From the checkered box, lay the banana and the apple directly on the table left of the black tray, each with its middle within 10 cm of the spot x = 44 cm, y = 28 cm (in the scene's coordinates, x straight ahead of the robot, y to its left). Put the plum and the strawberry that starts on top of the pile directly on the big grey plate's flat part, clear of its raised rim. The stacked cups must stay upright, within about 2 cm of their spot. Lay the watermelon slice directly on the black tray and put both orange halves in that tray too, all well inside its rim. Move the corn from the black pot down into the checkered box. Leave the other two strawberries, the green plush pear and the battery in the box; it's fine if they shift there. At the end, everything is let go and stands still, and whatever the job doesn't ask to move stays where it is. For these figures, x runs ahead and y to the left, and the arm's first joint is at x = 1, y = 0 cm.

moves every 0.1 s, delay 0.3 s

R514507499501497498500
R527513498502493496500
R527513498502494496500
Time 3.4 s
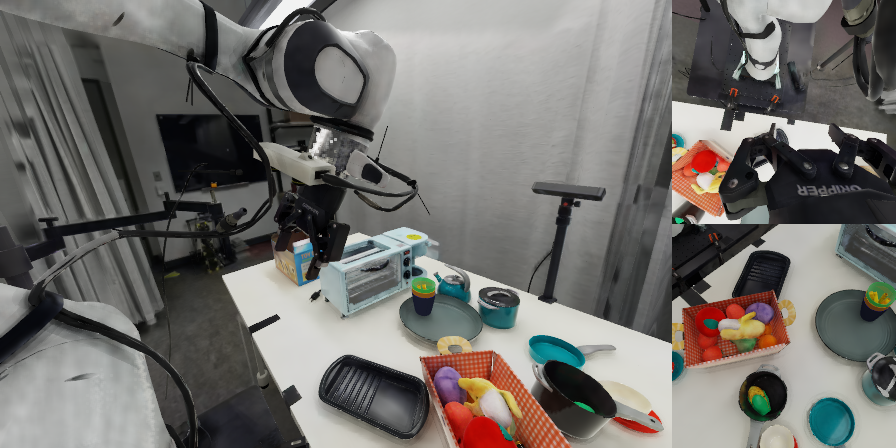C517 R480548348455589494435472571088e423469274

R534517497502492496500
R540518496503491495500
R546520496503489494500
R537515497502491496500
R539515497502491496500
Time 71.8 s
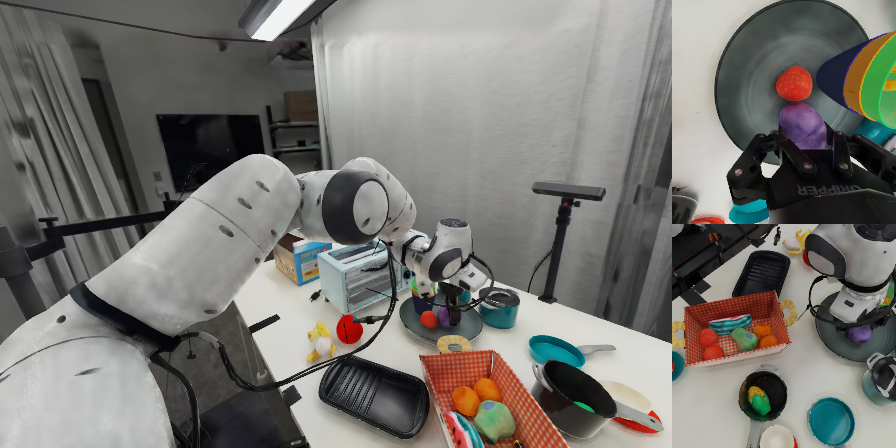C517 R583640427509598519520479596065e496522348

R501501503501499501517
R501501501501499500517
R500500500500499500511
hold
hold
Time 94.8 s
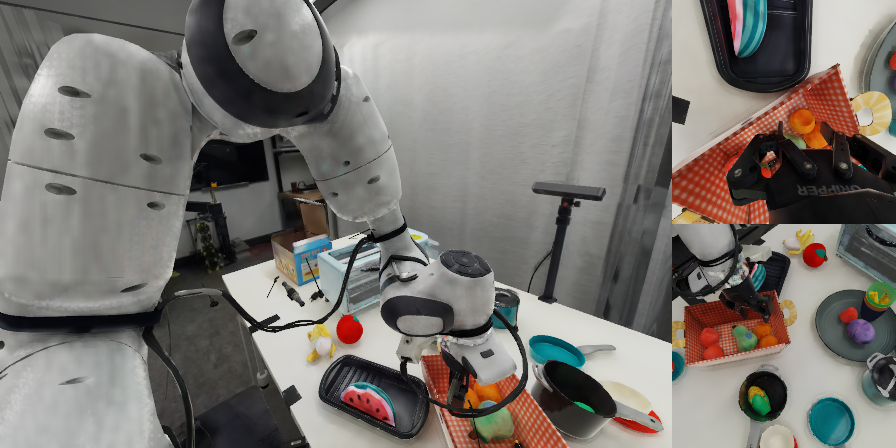C517 R558633356511598519551478583066e483483323

R511521504
R511519503
R511519503
R511519504
R510517503
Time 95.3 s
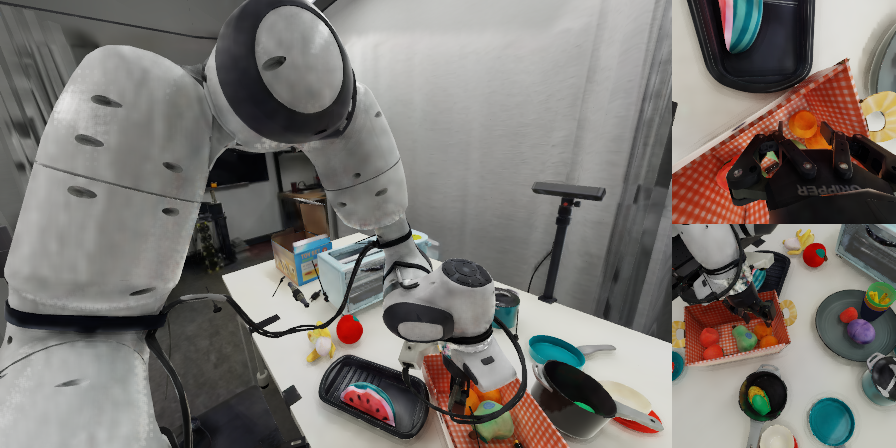C517 R560637357511598519551478583066e486486324

R509515502
R509513502
R509511502
R509511502
R508511501
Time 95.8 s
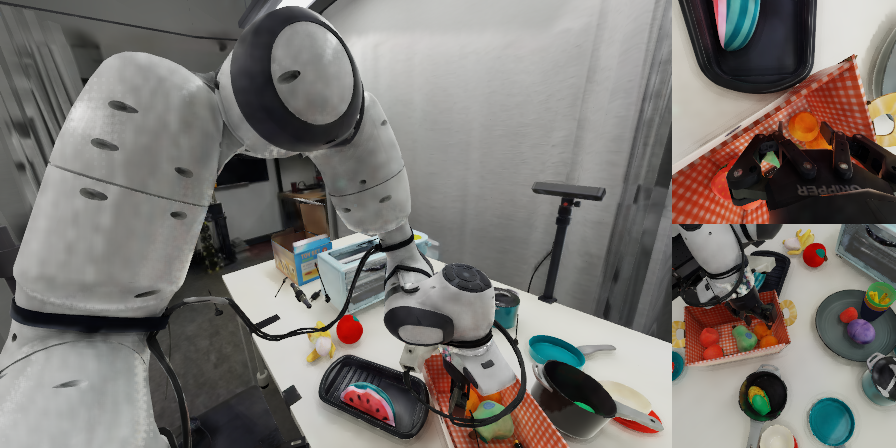C517 R560639358511598519551478583066e488488325

R507510501
R505508500
R503505501500500500460
R502501501501500500460
R500498501501500500460
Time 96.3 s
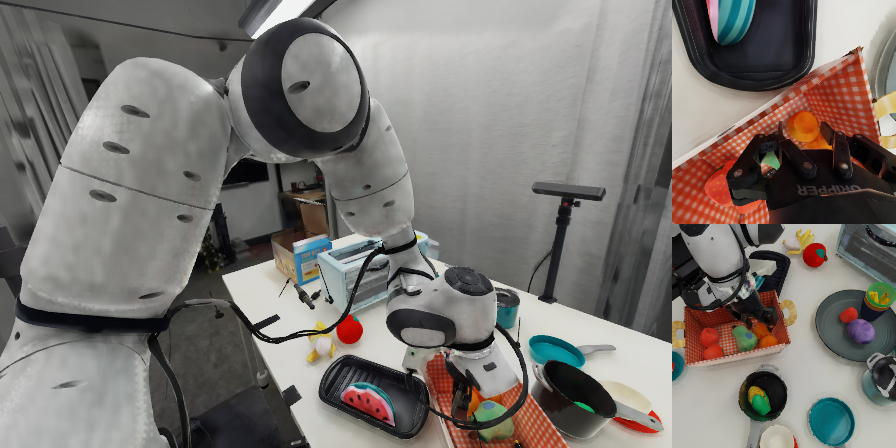C517 R562642358512598519551478583066e489490326

R499497500500500500460
R498497499500500500460
R498498500500500501460
R498498500500500501460
R498498500
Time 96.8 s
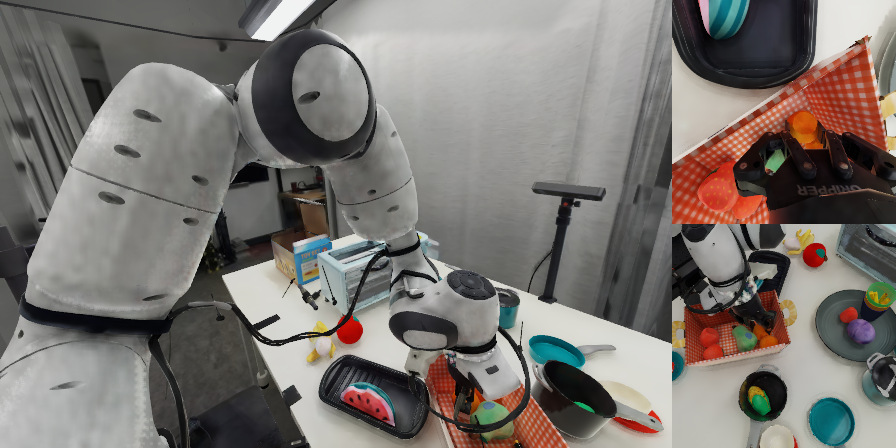C517 R563643358512597519551477583046e491491326

R498498500
R498498500
R498498500
R498498500
R498498500
R498498500
R498498500
R499498499
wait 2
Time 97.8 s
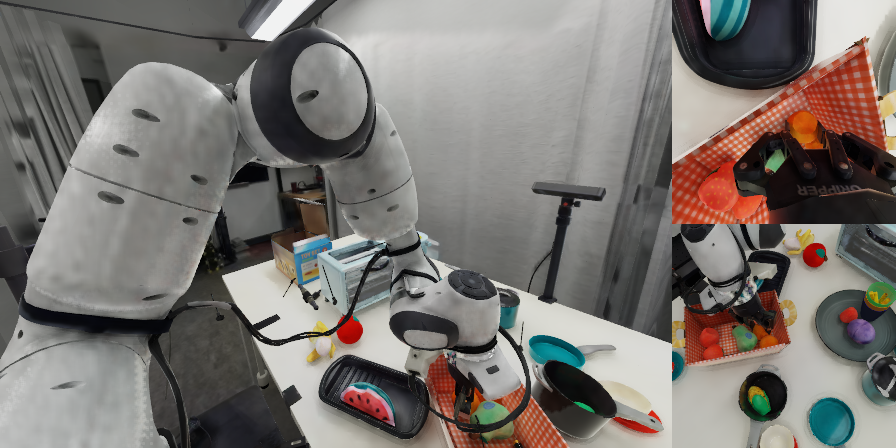C517 R563643358511597519551478583046e490491326

hold
R498500499
hold
hold
hold
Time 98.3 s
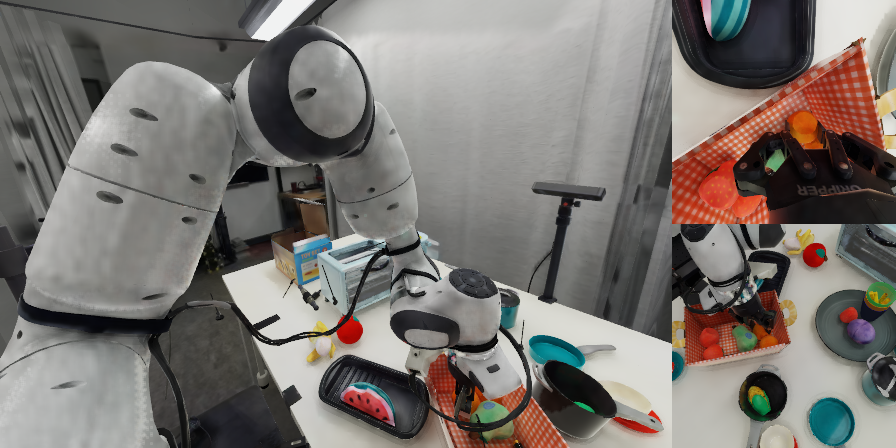C517 R563642358511598519551478583046e490490326

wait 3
R499486497
R497471494
R493455492499494499490
R489443491499487500490
R483441493498481500490
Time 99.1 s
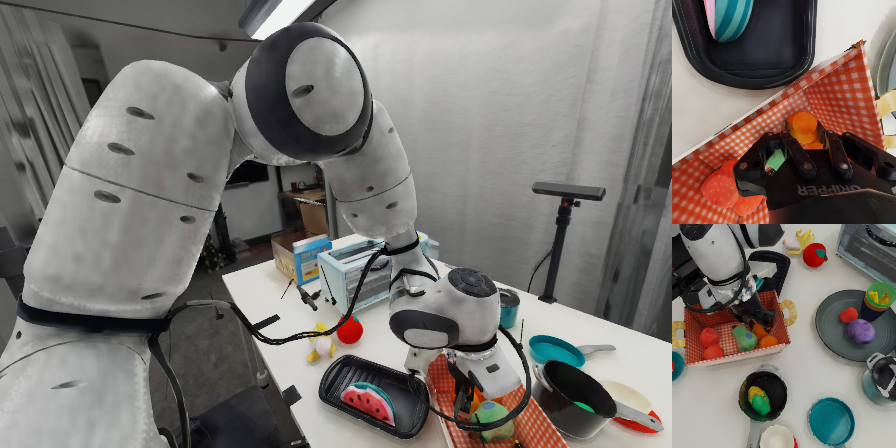C517 R562640357511598518551478583046e488488325

R478444495497478500490
R473452498497476500490
R469459502497475500490
R465467507497474499490
R463473509496472499490
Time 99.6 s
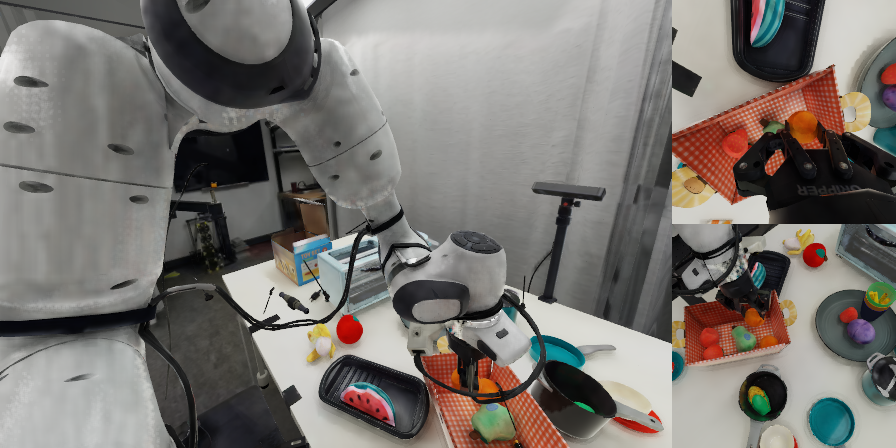C517 R559623355509598517534481592046e477478319

R459480513496472499490
R458485516497472499490
R469489512498479499490
R469494514499480499490
R468497517498479499490
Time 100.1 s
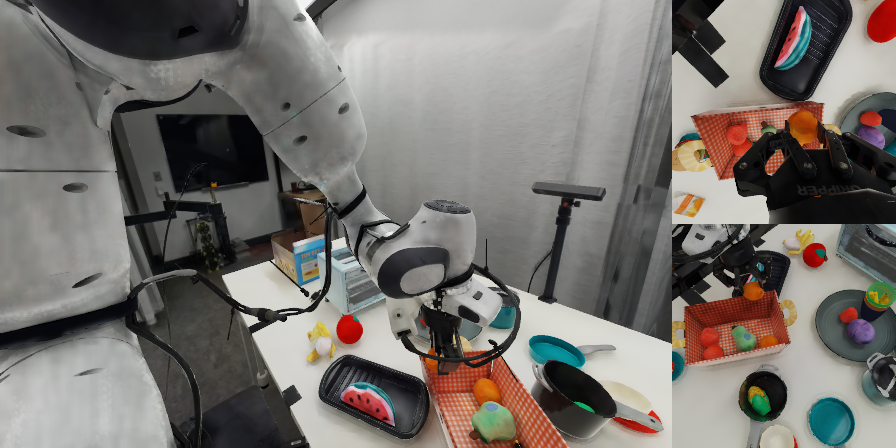C517 R546612359504599513503487599046e466471310

R469498517498480499490
R467501521498481499490
R465503522499481499490
R464505524499480499490
R476503518500485499490
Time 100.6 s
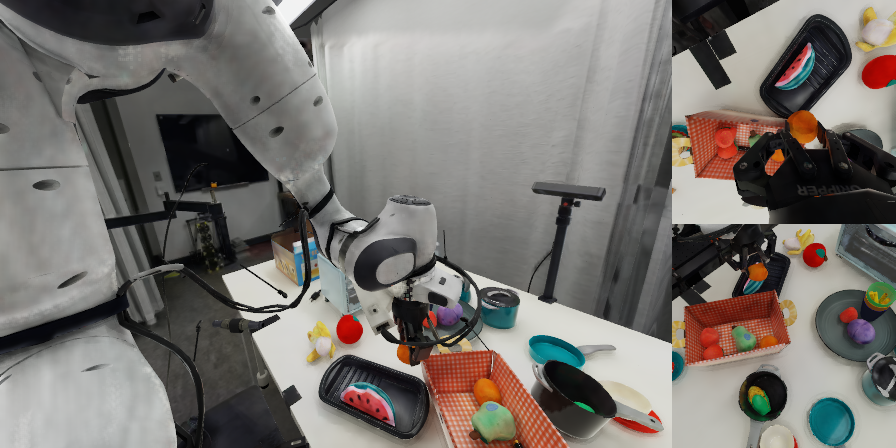C517 R532612364501600510480491598046e461469308

R477506519500485498490
R477509520500483498490
R473512524499481497490
R471519526499479497490
R472526527499478497490
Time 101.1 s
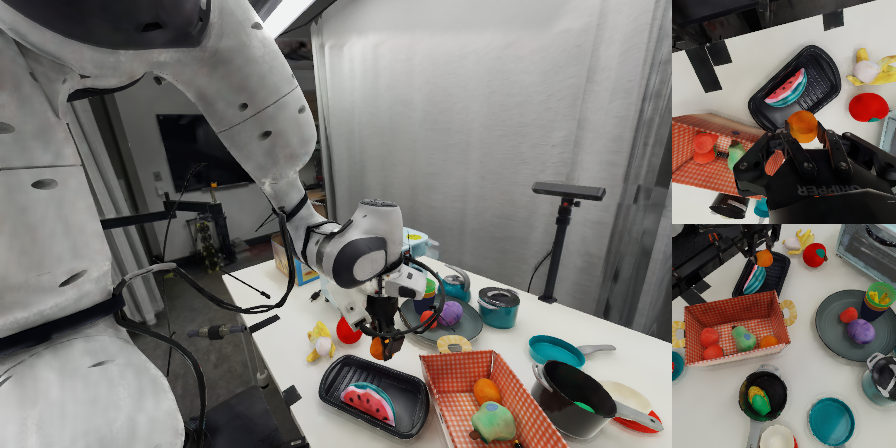C517 R518614370498600507463493593046e458469309

R479527523499480498490
R486536520498479498490
R491541519498478498490
R496537517499481498490
R501538516499483499490
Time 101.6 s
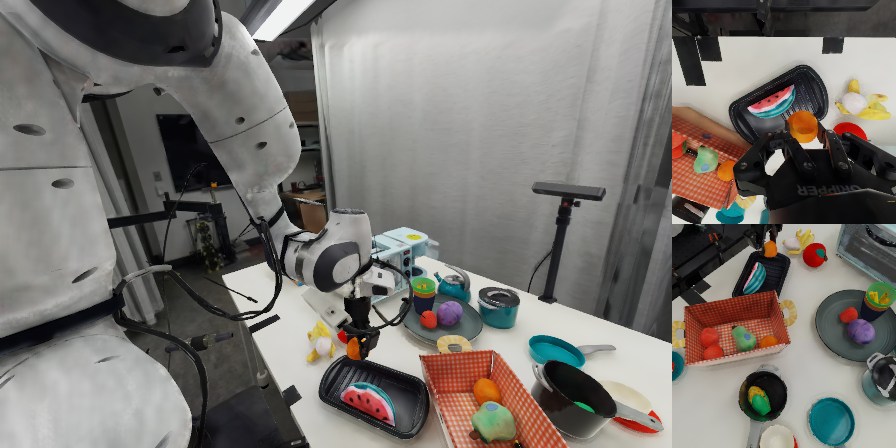C517 R505620377499600503443497582046e458470313

R506535515500486499490
R509532515500488499490
R509529514500490499490
R509526514501492499490
R509523514502494499490
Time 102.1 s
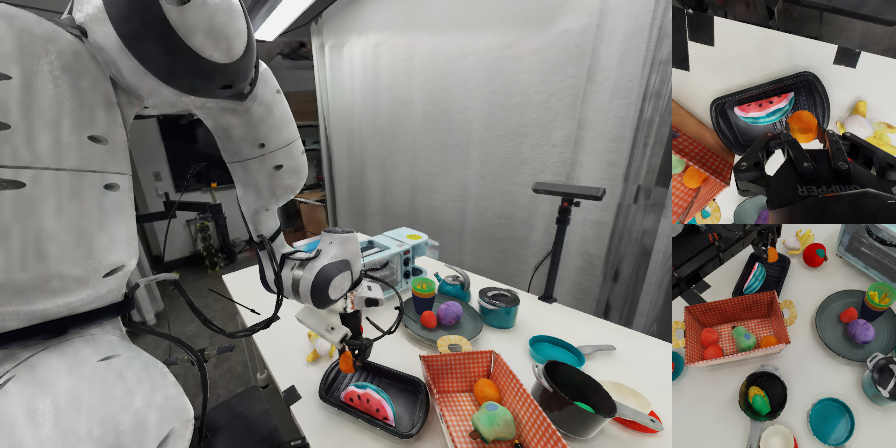C517 R500631378499600499428500570046e462474323

R509520514502495499490
R509518513502496500490
R509515513502497500490
R509514513502497500490
R509515512502498499490
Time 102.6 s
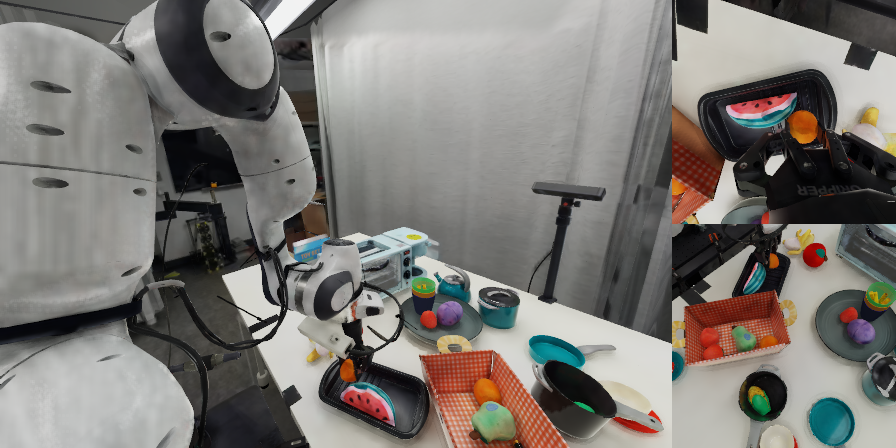C517 R500638378499600498424501565046e465477329

R509514512502498499490
R509512511502498500490
R509510511502498500490
R509508512502498500490
R508508511502498499490
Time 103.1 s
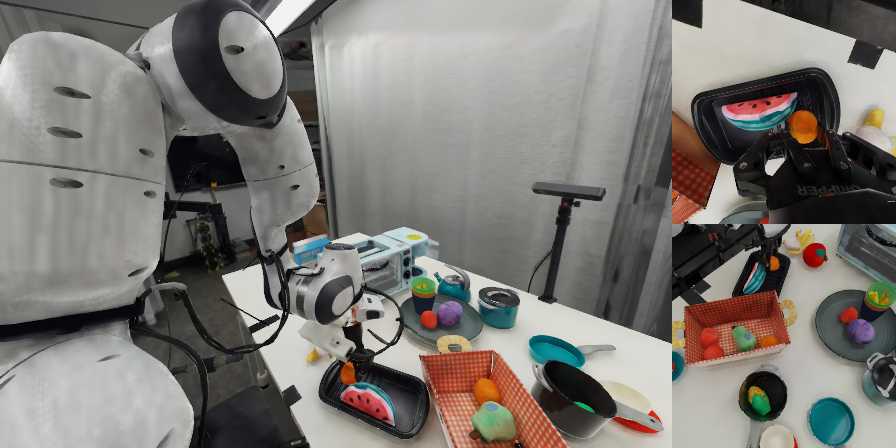C517 R500641378499600498424501565046e467479331

R508507511502498500490
R507507509
R505506506501499500516
R503504504501500500516
R500501502501500500516
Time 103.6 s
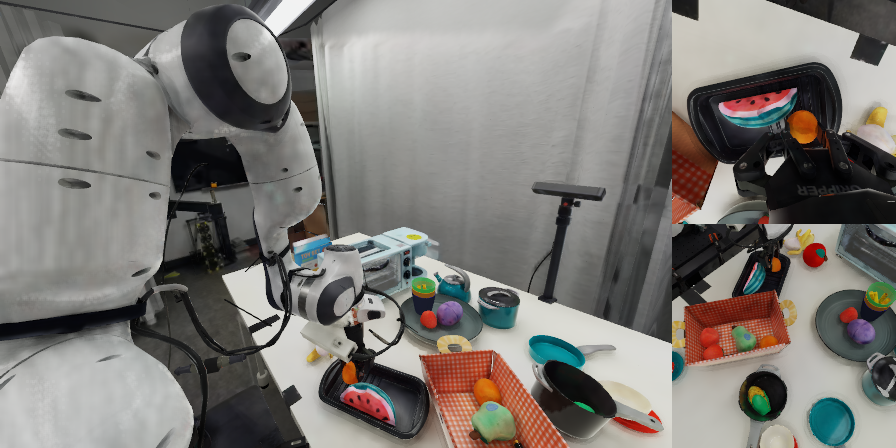C517 R501642380500600499423501564046e468480332

R498499501501500500510
R498498499
R499498499
R499498498
R499498498
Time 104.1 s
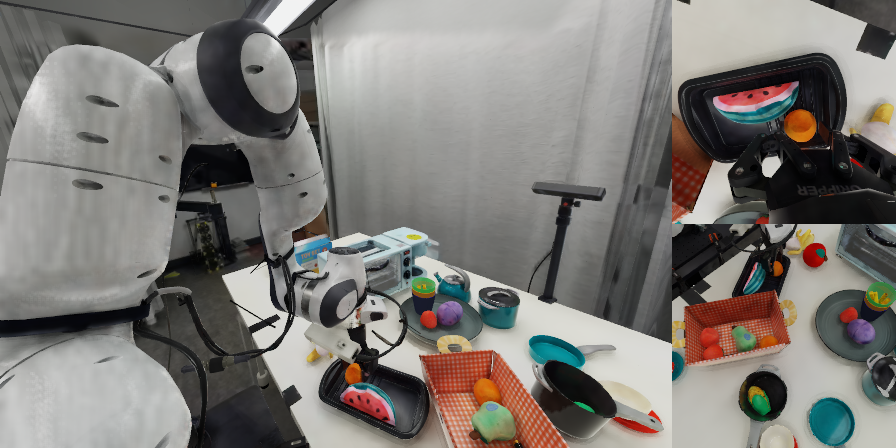C517 R503643382500600500423500563062e469482334

R499498498
R499498498
R499498498
R499498498
R499498498
R499497499
R500497499
R500497500
R500498499
hold
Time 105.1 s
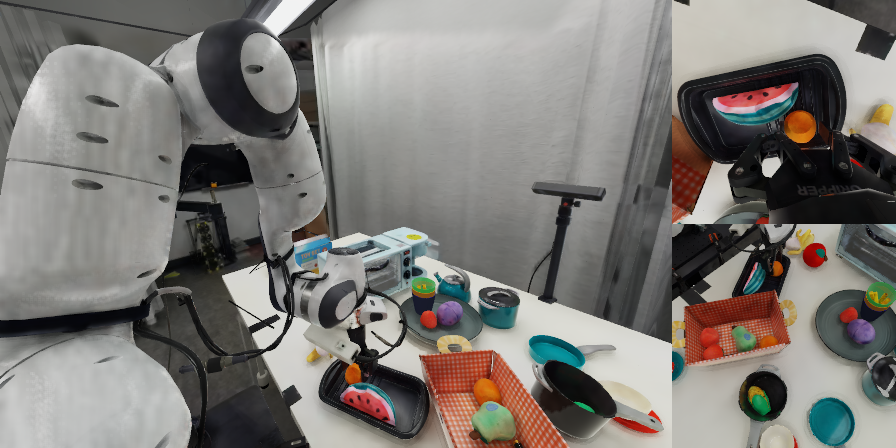C517 R502643381500600500423500563062e469482334

hold
hold
hold
hold
R500485500
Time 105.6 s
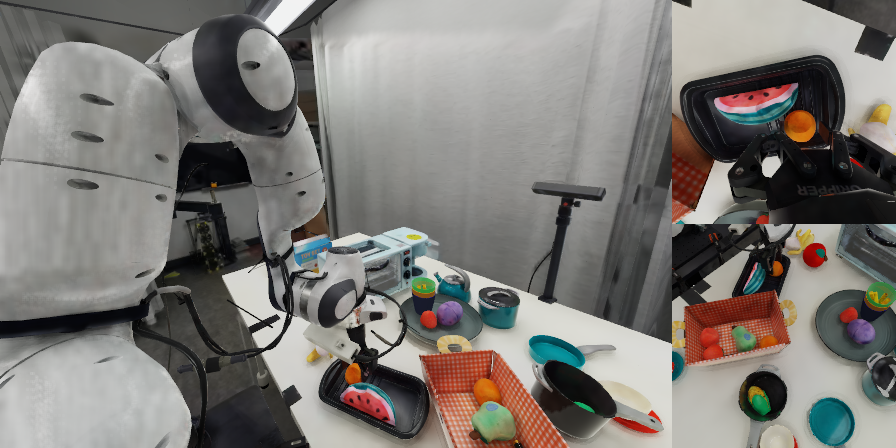C517 R502643381500600500423500563062e468481333

R500470500
R502464499501508500500
R504463496503515501500
R510467491504522501500
R514472487505526501500
R523475483505527501500
R530477480505528501500
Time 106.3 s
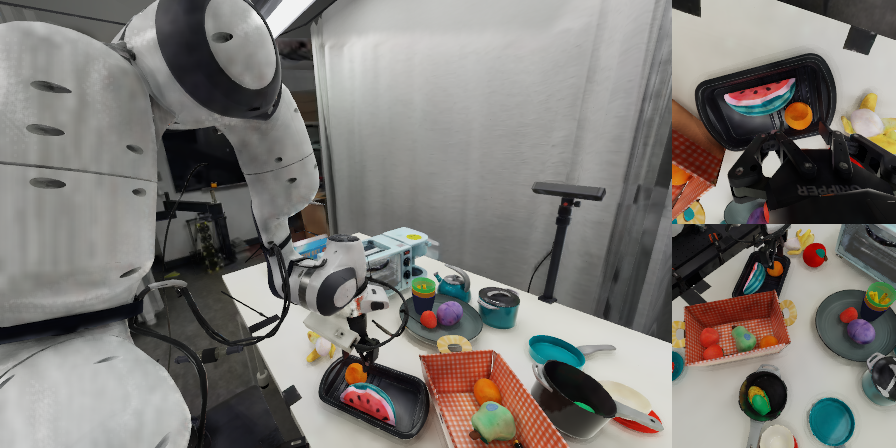C517 R504634382500600504427498569062e466477327

R523483485503521501500
R526485485503520501500
R527485485504521501500
R522489488503518502500
R526488487504520502500
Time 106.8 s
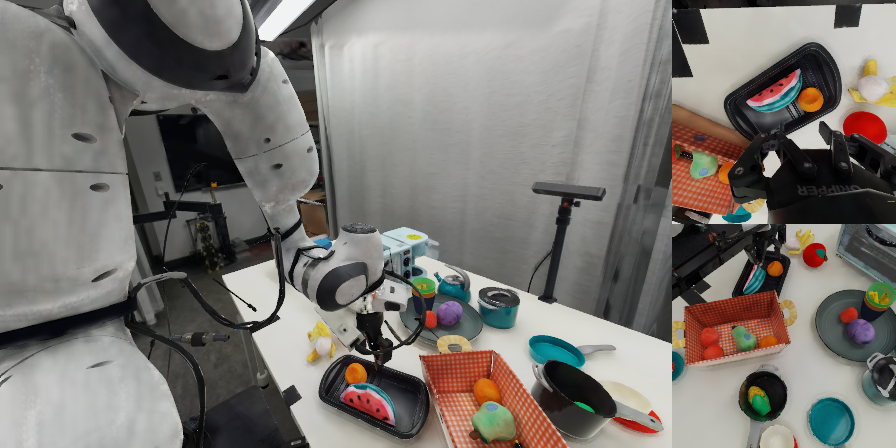C517 R514626376503599510450492586062e463473319

R528487487504522502500
R533486486505525502500
R537484486506527501500
R539484486506528501500
R540484487506528501500
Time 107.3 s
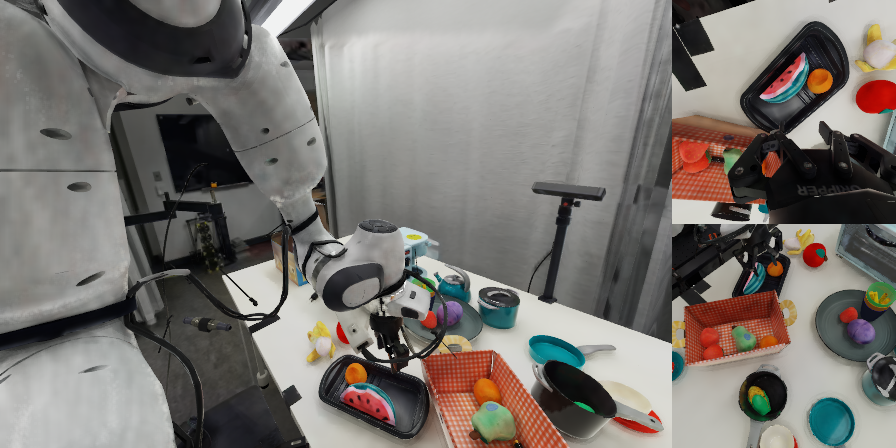C517 R524621370505599515472487595062e464471314

R541484488507528501500
R541485488507528501500
R543485488507528501500
R545486487506527501500
R536490492505521501500
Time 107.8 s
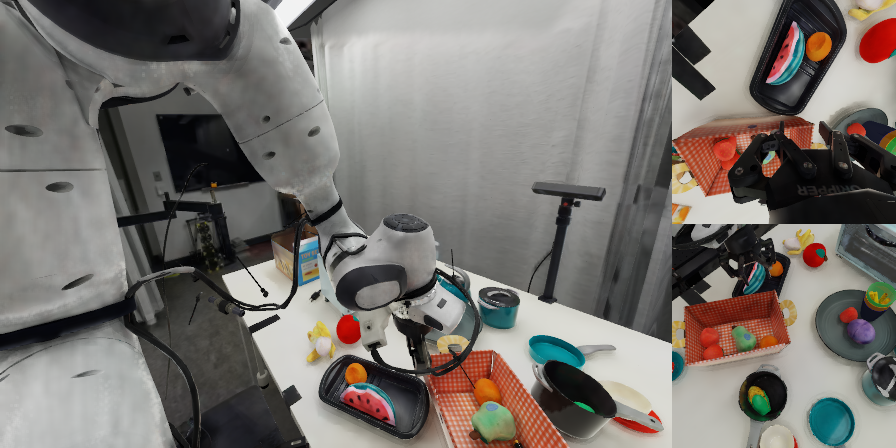C517 R538616363511597520504479598062e464470311

R535493493505521501500
R536496494505523502500
R538501494506526502500
R539506495506527502500
R531510498504520501500
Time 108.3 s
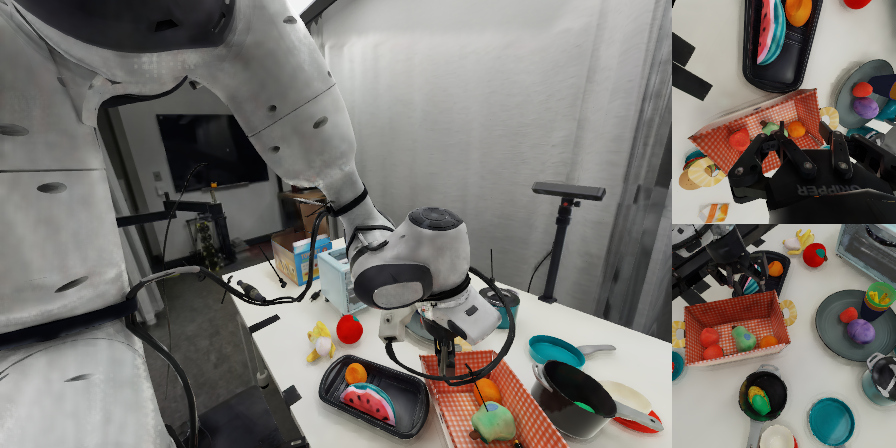C517 R552610356518595524533471590062e466471309

R528515501503520501500
R526518503503520501500
R523517505503519501500
R521518506502516500500
R518518507502513500500
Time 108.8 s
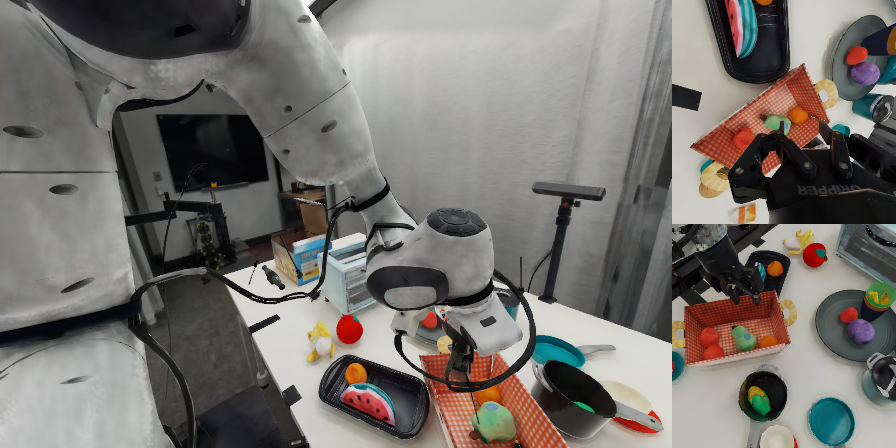C517 R561610353523594526555466576062e469472310

R516518508501512500500
R515518508501511500500
R515517508501510500500
R515517508502510500500
R514515507501509500500
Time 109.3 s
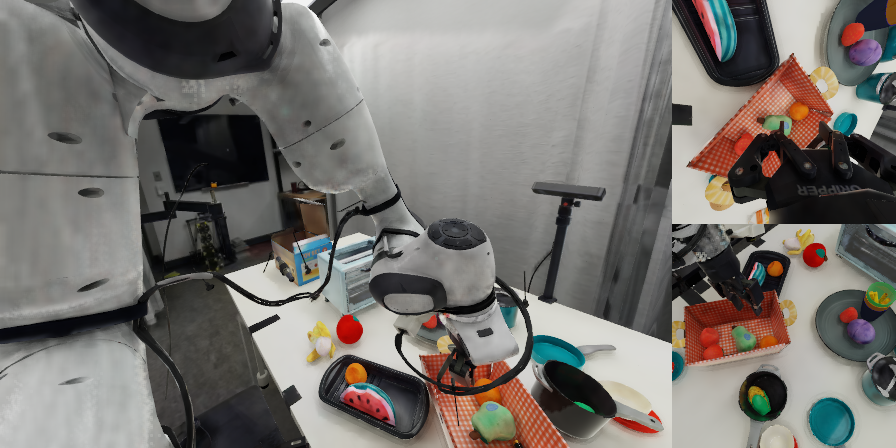C517 R564613354526593525565464567062e472474314

R513513506501506500500
R512511505500504500500
R510509505
R510507505
R509507505
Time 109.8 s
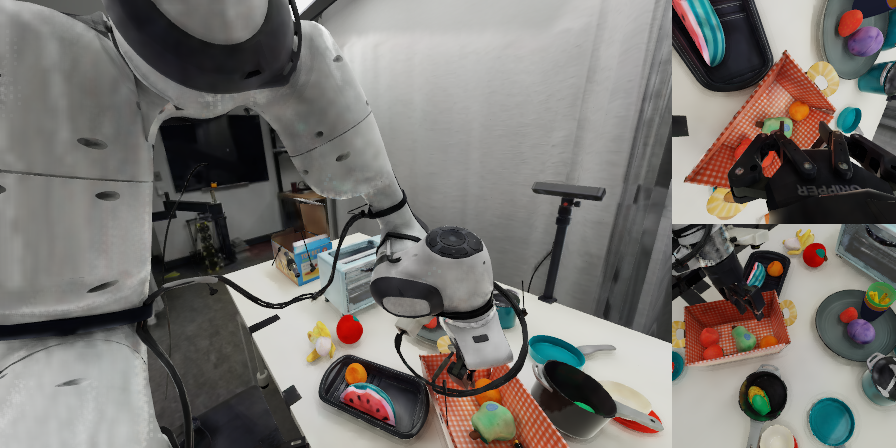C517 R565616354528593525570463561062e475476316

R509507506
R508507505
R506506504
R503504502
R501502500
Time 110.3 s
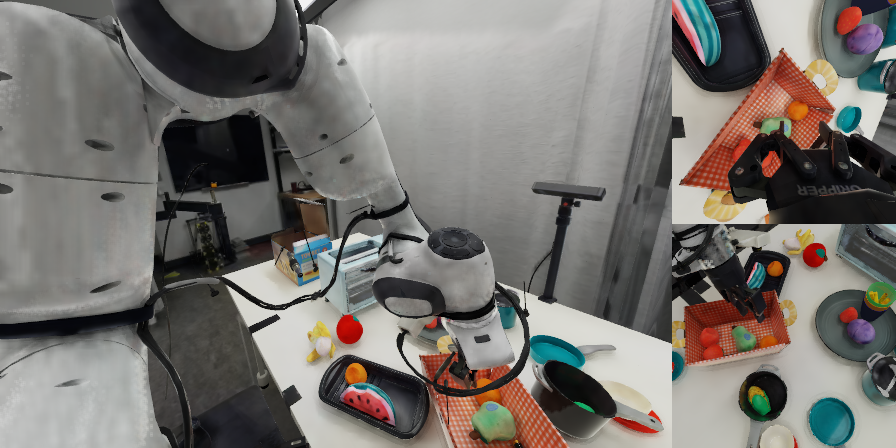C517 R567617355528593524571463560062e476477317

R500499500
R499498500
R499497500
R498497499
R498498499
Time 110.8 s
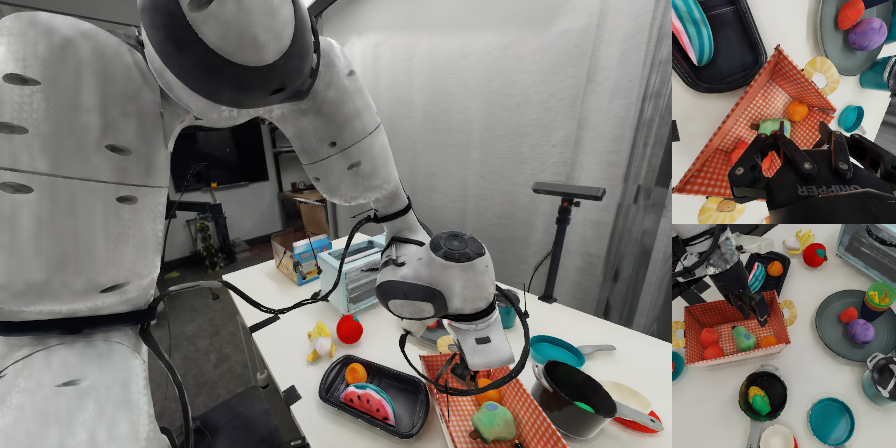C517 R568619356529593524572463559062e478479318

R498498499
R498498499
R498498499
R498498499
R503511502
R508525505
R509526505
R514536506
R517540508
R518541509
R518539508
R515532506
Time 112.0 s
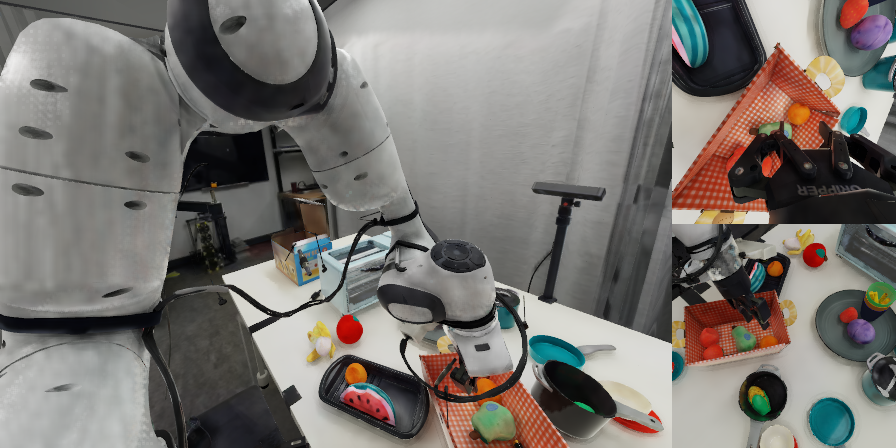C517 R569625357528593524572463558062e483482319

R513527506
R512523506
R510521506
R509520505
R508519504
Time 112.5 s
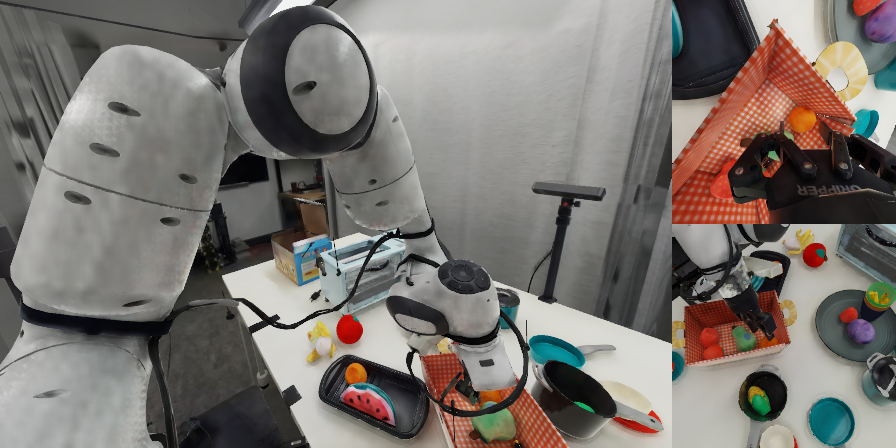C517 R572633359528593524572463558062e491488322

R507517503
R507517502
R507517502
R506515502
R505513502
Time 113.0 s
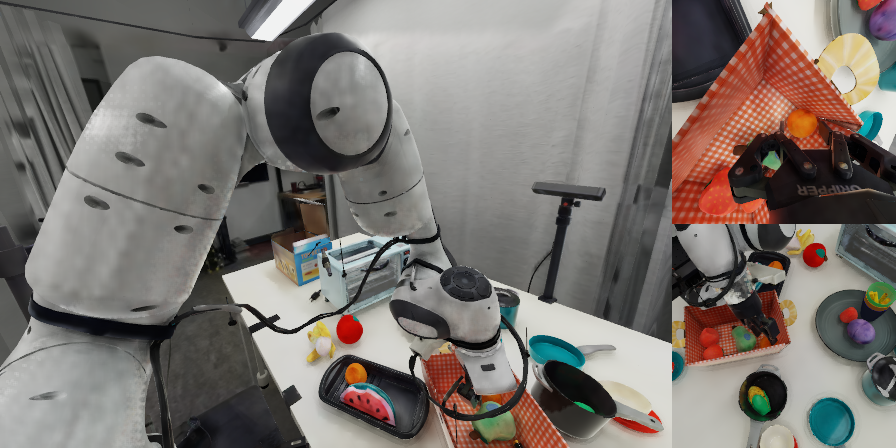C517 R574637360528593524572463558062e494492322

R504511501
R504510501
R504509501
R503509500
R503509500
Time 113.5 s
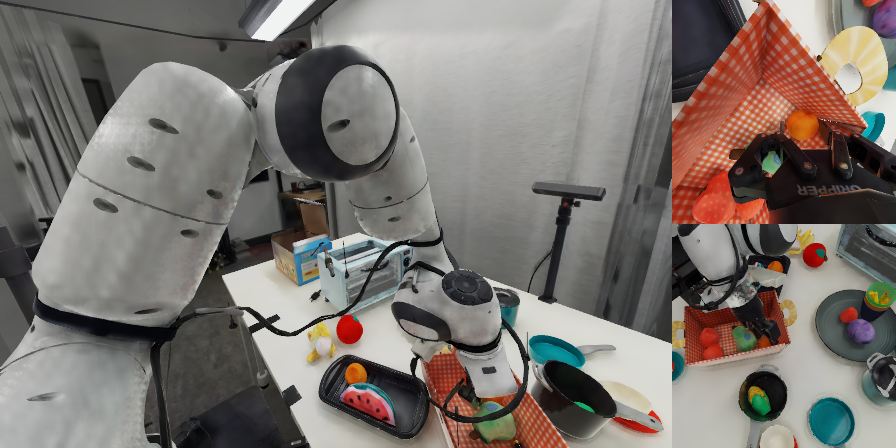C517 R574639361528593524572463558062e496493323

R502507500
R502504500500499500460
R501501500500499500460
R501499500500500500460
R500498500500500500460
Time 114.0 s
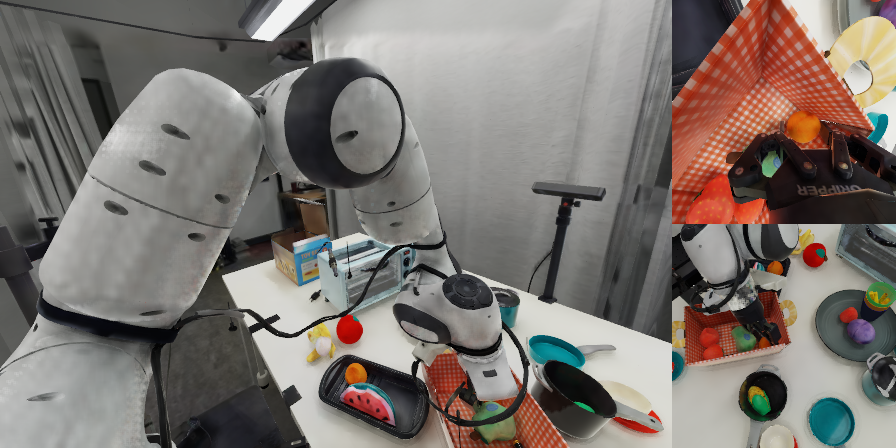C517 R575641361528593524572463559059e497495323

R499498500500500500460
R499499500500500500460
R499499500500500500460
R499499500
R499499500
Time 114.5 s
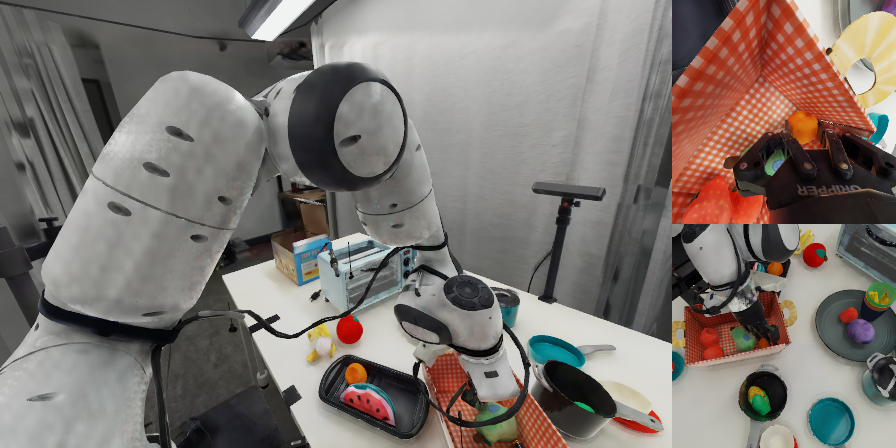C517 R576641361528593524571463559046e497495323

R499499500
R499499500
R499499500
R499499500
R499499500
R499499500
R499499500
R499499499
R499499499
R499499499
R499499499
R499499499
R499499499
R499499499
R498499499
R494484496
R490470492
R483449487499497500490
R477433486499494501490
R467427488497487503490
R459427489495481505490
R451436492493478506490
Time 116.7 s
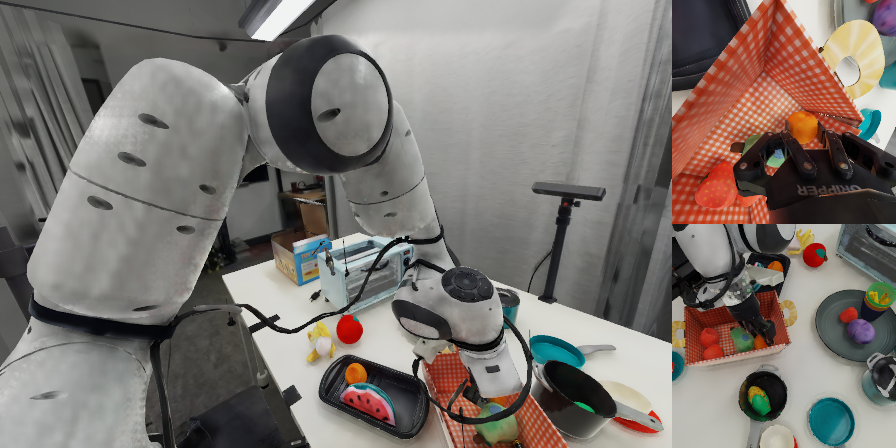C517 R575634358530593523570462561046e492490322

R447446494493476506490
R444460499492476506490
R444469504492476505490
R445481509491476505490
R446489513491476504490
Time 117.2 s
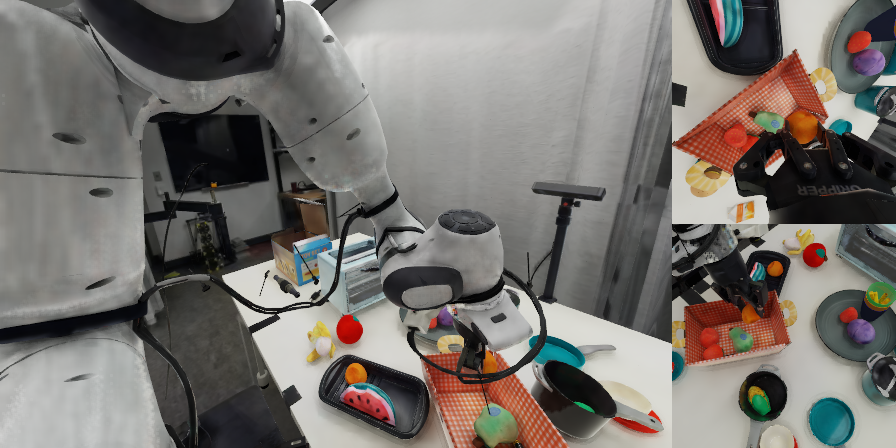C517 R563609355521595522549470582046e470473312

R460494510493483503490
R462502510493483503490
R462508512492481503490
R471507509493485503490
R472514509492482503490
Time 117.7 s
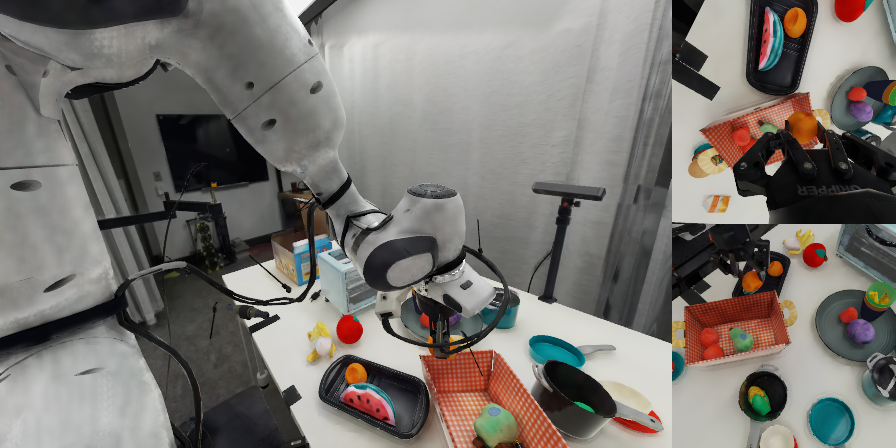C517 R546604360512597519525478595046e460468304

R473520509491479503490
R474531508490476503490
R477540508490474502490
R486537505491480502490
R493542504491481501490
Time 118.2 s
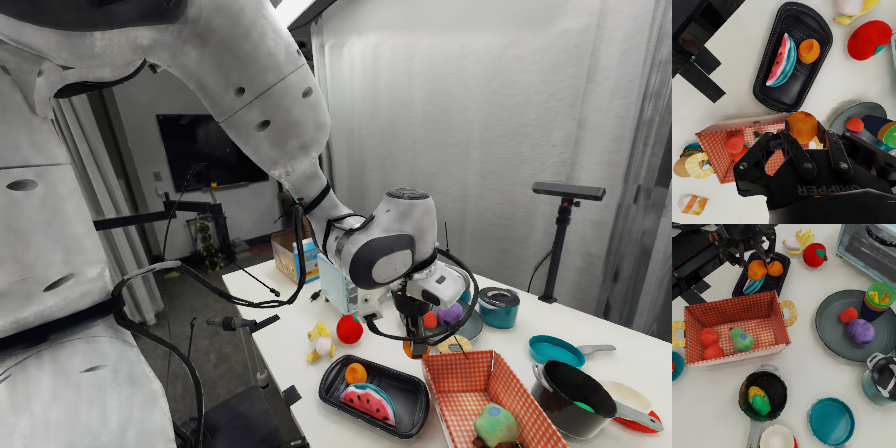C517 R534609365506599514502486599046e460468306

R499546504492481500490
R502546505492482500490
R505548505493484500490
R508545506494486500490
R510541505495489500490
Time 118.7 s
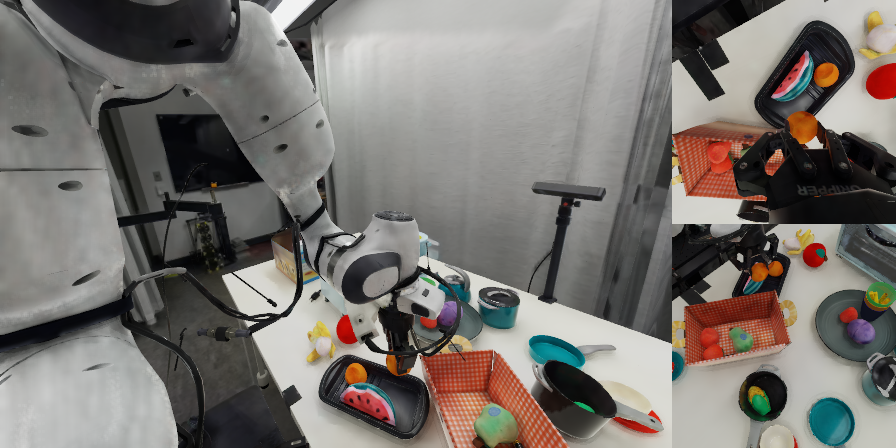C517 R527621365501600507481493598046e464471313

R511536505496491500490
R511528504497493500490
R511523504498495500490
R510520504498497499490
R510518503
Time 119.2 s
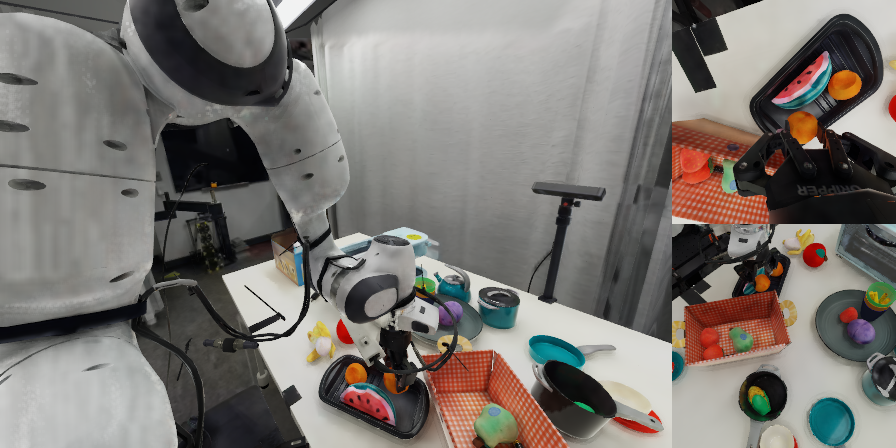C517 R526634366499600502467498594046e471477323

R509518503
R508516503
R508515504
R508516504
R508514503
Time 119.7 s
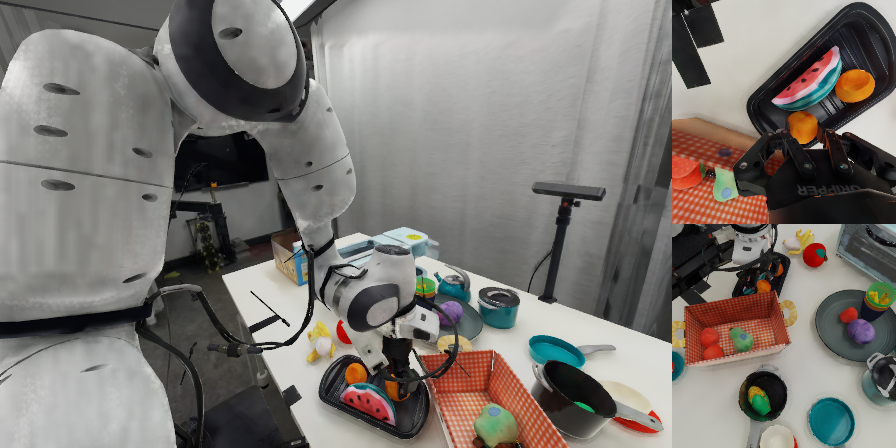C517 R526638366500600501465499594046e474480327

R508512503
R508510503
R508508503
R507507503
R506507503
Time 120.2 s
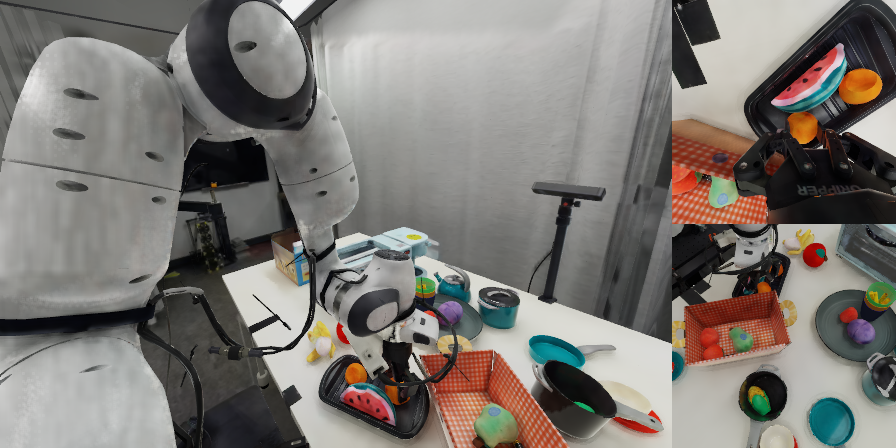C517 R526641366500600500464500593046e476482328

R504505502
R502503501500500500516
R501501500500500500516
R500499500500500500516
R499498500500500500510
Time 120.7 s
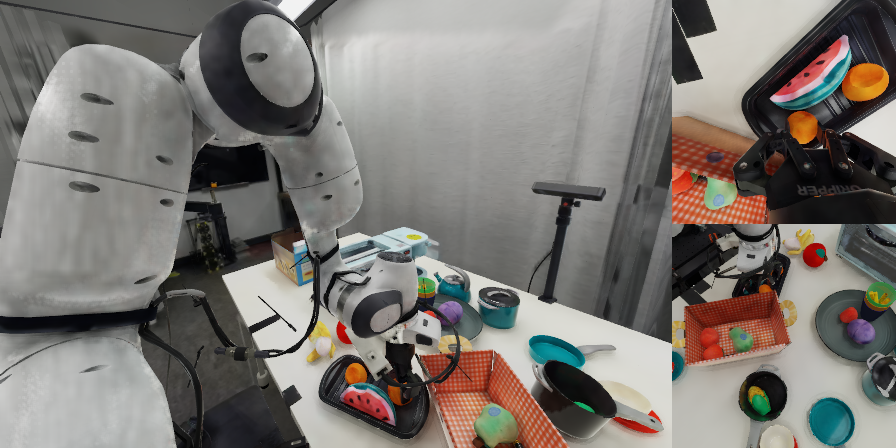C517 R528643367500600500464500593046e477483330

R499498500
R499498499
R499498499
R499498499
R499498499
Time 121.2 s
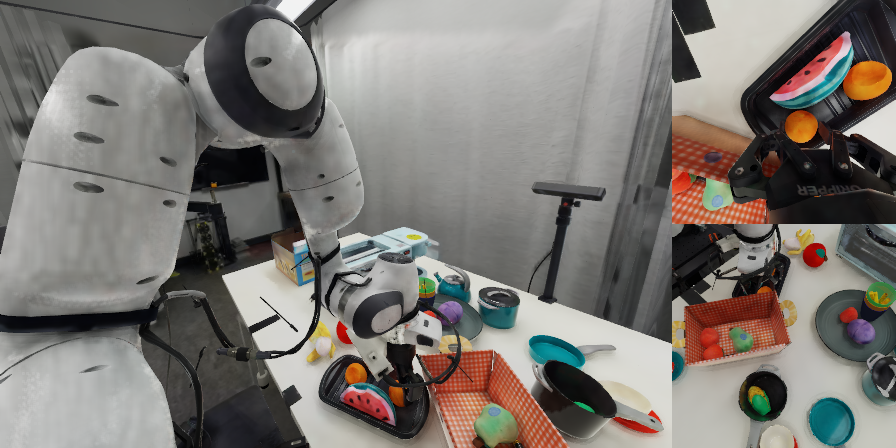C517 R528643367500600500464500593062e477484330

R499498499
R499498499
R499498499
R499498499
R499498499
R499498499
R499498499
R499499499
R498499499
R498500499
R498500499
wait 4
R500485500
R500470500
R502449499499501501500
R504432498499501502500
R513424495498501503500
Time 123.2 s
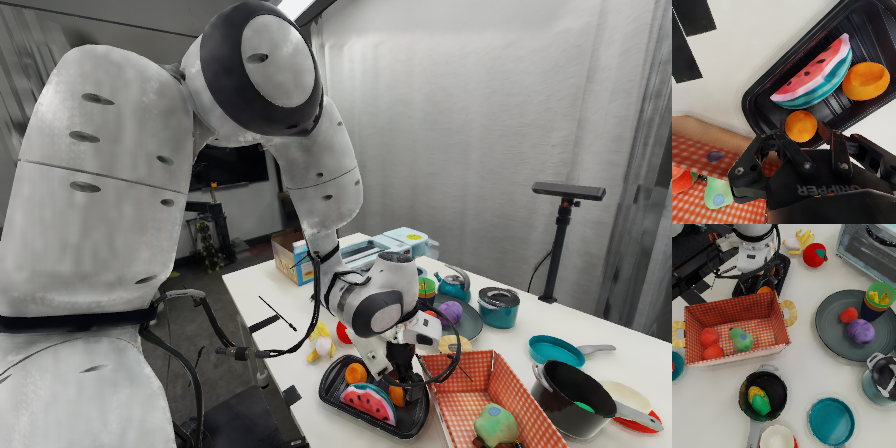C517 R528642367500600500464500593062e476482328

R521422492497502503500
R537431488496503502500
R550441486495503502500
R556460485495503501480
R558476485495502501479
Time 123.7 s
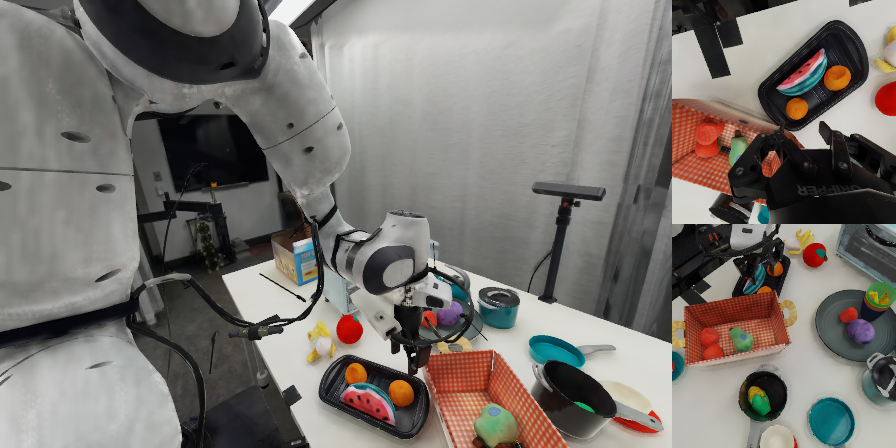C517 R532619366496600500463499593062e467473317

R557487486495501501482
R545498490495500501493
R546504491495499501500
R549507492495499501500
R556507491495500502500
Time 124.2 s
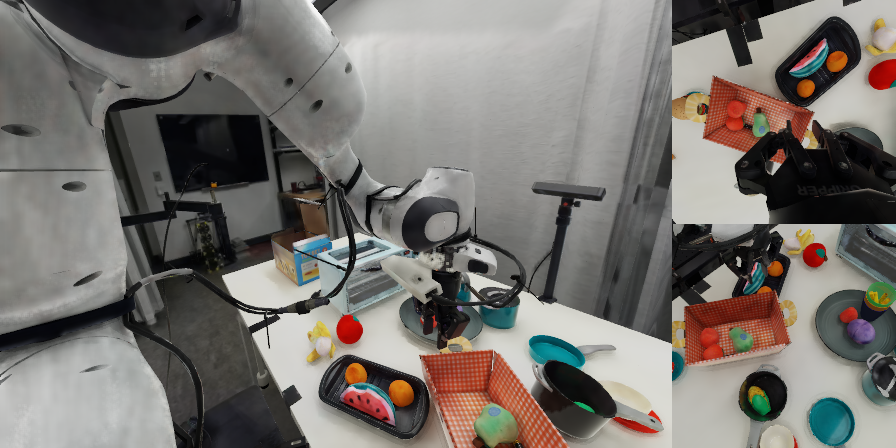C517 R548602362494600499467499594040e466471311

R547507493496500502500
R550510494496501502500
R551512494497501502500
R556513493497501502500
R547513495497500502500
